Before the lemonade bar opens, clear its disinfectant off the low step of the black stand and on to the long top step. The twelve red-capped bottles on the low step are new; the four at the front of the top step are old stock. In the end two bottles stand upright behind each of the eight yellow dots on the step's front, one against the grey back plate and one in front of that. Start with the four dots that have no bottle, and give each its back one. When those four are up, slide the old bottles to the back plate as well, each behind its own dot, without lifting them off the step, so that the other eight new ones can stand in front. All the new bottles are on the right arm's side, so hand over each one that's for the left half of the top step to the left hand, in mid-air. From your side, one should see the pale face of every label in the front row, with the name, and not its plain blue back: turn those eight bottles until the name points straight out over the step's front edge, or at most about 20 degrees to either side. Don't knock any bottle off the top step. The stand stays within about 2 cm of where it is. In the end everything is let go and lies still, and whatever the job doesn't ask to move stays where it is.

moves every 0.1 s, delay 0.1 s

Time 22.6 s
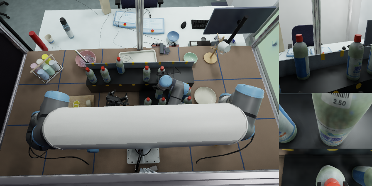C567 R533819393500596526600500502038 L459792377531534589595500467087

R434450498
R420453497
R410456496
R404456496
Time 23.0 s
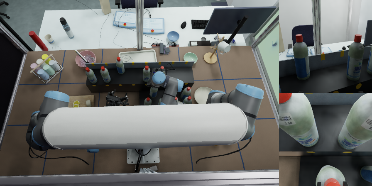C567 R519807393500596526600500502038 L459792377531534589595500467087

R401456496
R400456496
R401457496
R404458496
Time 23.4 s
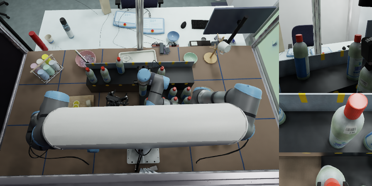C567 R496797392500596526600500502038 L459792377531534589595500467087

R413462496 L503502507
R422466496 L505505515
R437472496 L510511529
R449478497 L514515540
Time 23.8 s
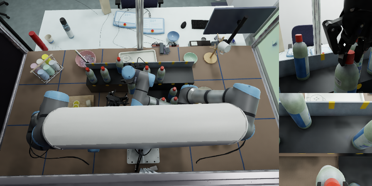C567 R475788391500596526600500502038 L460792378531534589595500467087

R466485497 L516517545
R478491498 L516517546
R488494498 L513514539
R493497498 L511511531
